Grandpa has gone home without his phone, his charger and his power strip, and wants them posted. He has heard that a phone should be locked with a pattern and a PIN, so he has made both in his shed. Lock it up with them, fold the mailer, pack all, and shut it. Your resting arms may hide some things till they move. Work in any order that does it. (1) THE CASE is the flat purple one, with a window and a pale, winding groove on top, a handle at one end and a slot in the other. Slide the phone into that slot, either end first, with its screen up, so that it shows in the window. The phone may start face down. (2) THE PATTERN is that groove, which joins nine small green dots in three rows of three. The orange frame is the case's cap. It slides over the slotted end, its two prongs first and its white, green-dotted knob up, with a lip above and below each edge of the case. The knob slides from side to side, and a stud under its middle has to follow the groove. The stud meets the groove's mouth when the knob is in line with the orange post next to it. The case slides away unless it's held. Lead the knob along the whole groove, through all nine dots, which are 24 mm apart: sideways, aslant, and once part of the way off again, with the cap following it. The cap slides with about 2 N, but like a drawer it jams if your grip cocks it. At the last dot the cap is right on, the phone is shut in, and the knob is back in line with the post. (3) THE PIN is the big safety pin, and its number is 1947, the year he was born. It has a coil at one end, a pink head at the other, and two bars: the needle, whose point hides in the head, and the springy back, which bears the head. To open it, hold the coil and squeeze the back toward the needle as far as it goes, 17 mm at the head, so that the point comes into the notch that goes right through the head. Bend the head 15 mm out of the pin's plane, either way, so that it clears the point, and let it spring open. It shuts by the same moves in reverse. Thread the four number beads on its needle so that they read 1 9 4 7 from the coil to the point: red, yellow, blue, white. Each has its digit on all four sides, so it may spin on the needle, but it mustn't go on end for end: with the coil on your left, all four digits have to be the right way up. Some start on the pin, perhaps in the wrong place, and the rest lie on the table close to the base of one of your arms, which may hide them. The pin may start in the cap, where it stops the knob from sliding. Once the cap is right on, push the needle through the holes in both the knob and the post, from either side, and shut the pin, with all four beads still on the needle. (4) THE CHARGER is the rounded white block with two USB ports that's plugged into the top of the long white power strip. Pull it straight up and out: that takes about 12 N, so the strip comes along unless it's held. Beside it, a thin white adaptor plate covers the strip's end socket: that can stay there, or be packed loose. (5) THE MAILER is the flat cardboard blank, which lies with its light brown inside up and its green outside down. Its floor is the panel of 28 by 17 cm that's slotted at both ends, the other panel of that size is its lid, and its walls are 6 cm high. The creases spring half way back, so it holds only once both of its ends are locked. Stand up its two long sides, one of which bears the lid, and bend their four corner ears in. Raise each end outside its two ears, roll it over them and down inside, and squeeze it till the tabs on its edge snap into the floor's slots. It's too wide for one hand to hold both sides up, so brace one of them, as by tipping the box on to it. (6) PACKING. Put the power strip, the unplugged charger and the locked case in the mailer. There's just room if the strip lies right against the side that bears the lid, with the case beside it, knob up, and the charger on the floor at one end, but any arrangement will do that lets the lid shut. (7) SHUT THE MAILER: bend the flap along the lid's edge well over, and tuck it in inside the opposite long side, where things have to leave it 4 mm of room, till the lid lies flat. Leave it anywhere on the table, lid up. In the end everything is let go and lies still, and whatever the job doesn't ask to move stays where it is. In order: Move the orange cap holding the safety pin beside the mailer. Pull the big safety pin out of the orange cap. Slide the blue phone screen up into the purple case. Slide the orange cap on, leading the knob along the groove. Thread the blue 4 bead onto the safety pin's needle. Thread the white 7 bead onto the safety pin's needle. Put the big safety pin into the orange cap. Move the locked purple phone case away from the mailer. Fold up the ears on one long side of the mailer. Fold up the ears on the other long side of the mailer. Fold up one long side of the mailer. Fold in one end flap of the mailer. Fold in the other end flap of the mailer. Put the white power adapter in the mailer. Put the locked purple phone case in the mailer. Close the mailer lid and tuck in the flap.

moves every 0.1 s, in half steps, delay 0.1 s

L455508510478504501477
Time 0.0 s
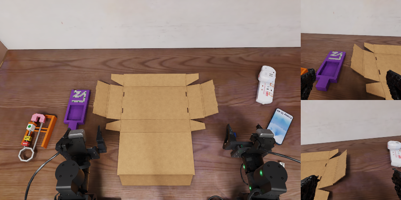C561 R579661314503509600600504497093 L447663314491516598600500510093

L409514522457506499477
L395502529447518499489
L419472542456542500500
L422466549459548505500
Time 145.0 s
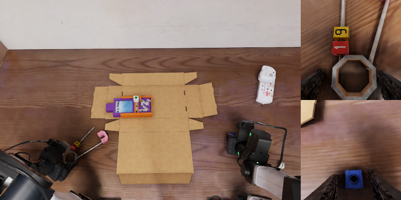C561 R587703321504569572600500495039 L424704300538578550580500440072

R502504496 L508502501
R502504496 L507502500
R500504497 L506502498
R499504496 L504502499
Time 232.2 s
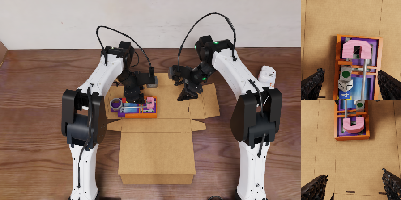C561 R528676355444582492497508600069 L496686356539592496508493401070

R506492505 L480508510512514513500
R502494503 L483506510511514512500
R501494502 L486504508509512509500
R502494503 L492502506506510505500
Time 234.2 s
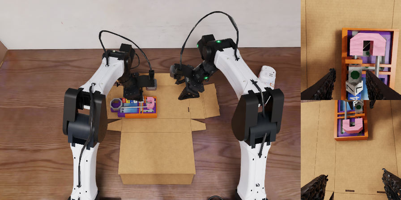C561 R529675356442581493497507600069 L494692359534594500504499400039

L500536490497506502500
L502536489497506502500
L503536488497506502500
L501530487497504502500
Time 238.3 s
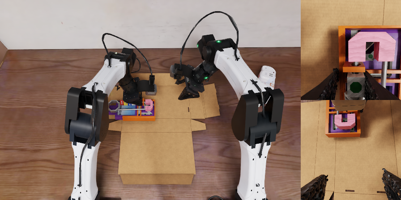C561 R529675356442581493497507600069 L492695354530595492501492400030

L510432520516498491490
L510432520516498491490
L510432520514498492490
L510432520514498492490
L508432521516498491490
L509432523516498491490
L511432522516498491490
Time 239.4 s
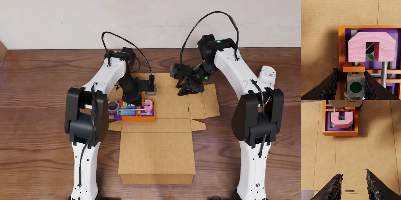C561 R529675356442581493497507600017 L492691353529595490501490401030

R500500500500500500482 L456368517526480488490
L443384510522476489490
L421410503516472491490
L416432497511470492490
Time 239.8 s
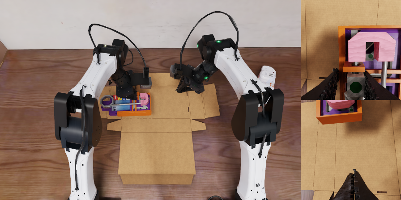C561 R529675356442581493497507600000 L484681354531595500508497400030

L415442492509470491490
L444440501511476492490
R519504491500508500500 L445436506517476493490
R536506481502516499500 L438436506517474493490
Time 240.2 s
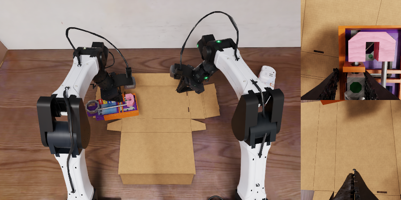C561 R529675356442581493498507600000 L471682353531595501520495402030

R552506470502522499500 L426436500515472494490
R537492473502516499500 L442438505515476494490
R536490474502518499500 L442438505515476494490
R539500472502520499500 L436440504515474494490
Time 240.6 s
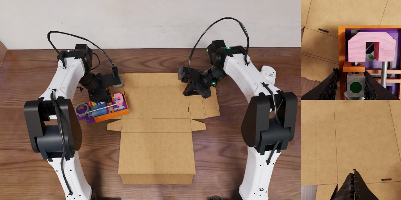C561 R536676353442581500507505600000 L460682352530595504530495405030

R547506463499524498500 L425440503515472494490
R539500472499518498500 L439440505518476494490
R537500473500518497500 L439440505518476494490
R540504471502520496500 L435440503516476495490
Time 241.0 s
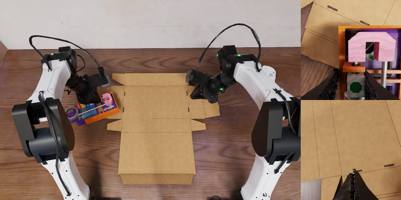C561 R543677350442581507517504598000 L448682351529595508541495409030

R549508462500524497500 L428440503516474495490
R539504472500518497500 L444440504516478495490
R539506472499518496500 L442440505516478495490
R543510471499520496500 L435442505518476497490
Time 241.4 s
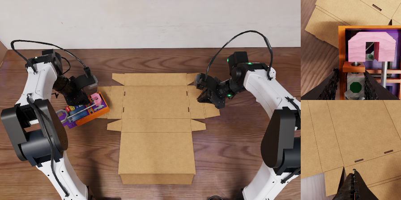C561 R549677346442581513527503596000 L438682350528595511551495414030

R551512465499524496500 L425442505518474497490
R540508473501520494500 L439442508516478498490
R536510471501518494500 L438442510516478498490
R541514468499520496500 L431444513517476500490
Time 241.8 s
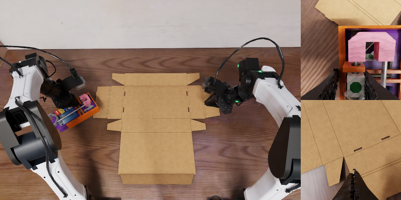C561 R556678343444581520537502593000 L427682348527595514560495420030

R550518463499524496500 L419444517517474500490
R537514473499518496500 L433450517516478498490
R529520472499514496500 L432456515513476498490
R525528470499512496500 L428460513512476499490
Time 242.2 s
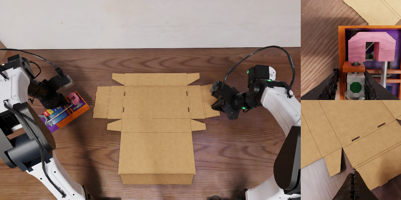C561 R562679340447580527545501589000 L415680348524595520568498426030

R529536462498514497500 L416458514512472499490
R521528467498510497500 L432456512512476499490
R512532469498508497500 L431460511512476499490
R508538470499504496500 L425464510512476499490
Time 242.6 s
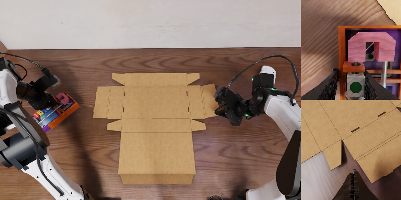C561 R566683336448580529550500587000 L404681348522595522575498434030

R507542465498504497500 L419466512512476499490
R506550464 L414478508512476499490
R503554460 L417490508513480501490
R501544464 L439486512513486501490
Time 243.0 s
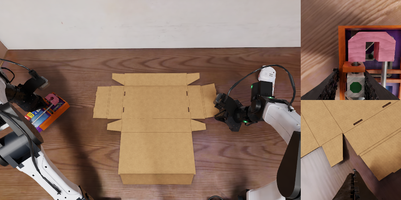C561 R566690332449580530551500586000 L392684347520595523581497441030

R503526473 L443494514513490501490
R502512486 L441496521515492504490
R502508489 L449486522515494504490
R501508487 L453488517514496502490
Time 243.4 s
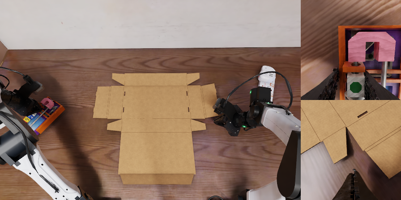C561 R567693331449581530552501586000 L386692346521595523583495444030

R501508487 L456488517515498504490
R502508486 L460484519515498504490
R501508487 L467482519515498504490
R501508487 L474480519514498505490
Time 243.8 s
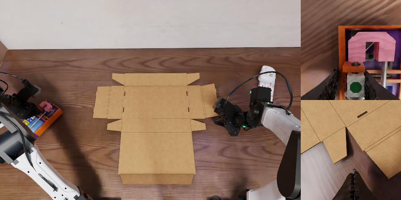C561 R567693331449581530552501586000 L383697346521595522583495444030

R501508487 L477480519514498505490
R501508487 L482486513511496502490
R501508487 L485488511508496501490
R502506489 L489494505506496498490
